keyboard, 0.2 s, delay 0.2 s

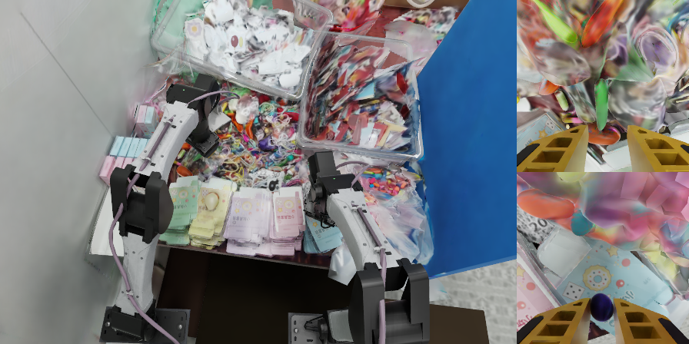R 189 820 242, 15 98 9, 89 -10 -44, 16. L -146 806 433, -6 100 7, 77 9 -64, 28. Camera 914, 2 91 40, 100 -2 0

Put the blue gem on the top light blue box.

R> d1 f5 s1 x4 L> x1
